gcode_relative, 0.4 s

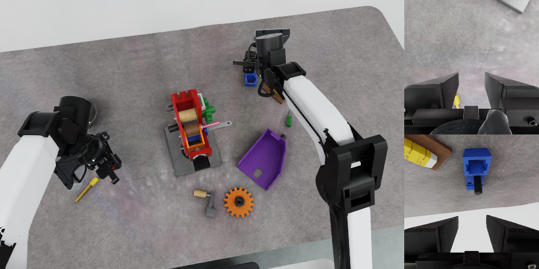R 645 -254 98, 74 -14 -66, 22 97 5, 38. L 393 190 100, 2 -20 -98, -85 -51 9, 35. Camera 162 1 748, 38 -6 -92, -16 -99 0

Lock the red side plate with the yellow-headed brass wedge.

T1 G91 G1 X0.0 Y0.0 Z0.0 A0.0 B0.0 C0.0 S38.3
T2 G91 G1 X-6.6 Y45.7 Z-23.1 A12.6 B4.8 C5.9 S35.2
